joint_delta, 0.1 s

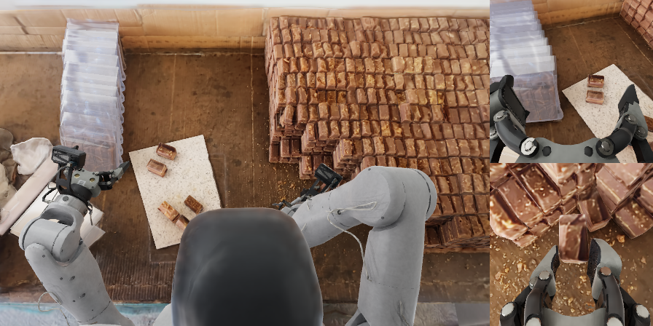R joints 37 -85 -66 -120 139 17 -69, 410 -248 53, 60 -49 -64, -63 -78 0, 36. L joints 82 -84 -123 -127 51 -32 -63, 460 341 227, 93 -26 -26, -27 -96 0, 121. Camera 66 -7 1112, 39 -1 -92, -1 -100 1

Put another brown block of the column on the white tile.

R507484512489484506503482
